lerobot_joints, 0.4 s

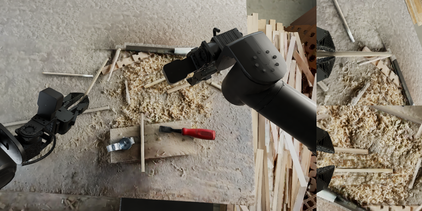R joints -67 -19 75 -78 18 25 74, 543 -13 113, 11 18 -98, 86 48 18, 23. L joints -10 83 -40 -116 69 20 16, 451 342 77, 67 -17 -72, -39 -91 -14, 10. Camera 295 58 761, 21 3 -98, 7 -100 -2
{"right_j1.pos": -66.9, "right_j2.pos": -19.4, "right_j3.pos": 75.1, "right_j4.pos": -77.6, "right_j5.pos": 18.5, "right_j6.pos": 24.6, "right_j7.pos": 74.2, "right_grip.pos": 25, "left_j1.pos": -9.7, "left_j2.pos": 82.6, "left_j3.pos": -40.2, "left_j4.pos": -116.4, "left_j5.pos": 68.9, "left_j6.pos": 20.4, "left_j7.pos": 15.9, "left_grip.pos": 10}

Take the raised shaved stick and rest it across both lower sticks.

{"right_j1.pos": -66.6, "right_j2.pos": -19.7, "right_j3.pos": 75.1, "right_j4.pos": -73.2, "right_j5.pos": 17.6, "right_j6.pos": 20.9, "right_j7.pos": 73.6, "right_grip.pos": 26, "left_j1.pos": -5.9, "left_j2.pos": 86.4, "left_j3.pos": -41.0, "left_j4.pos": -112.2, "left_j5.pos": 77.7, "left_j6.pos": 12.1, "left_j7.pos": 19.8, "left_grip.pos": 0}
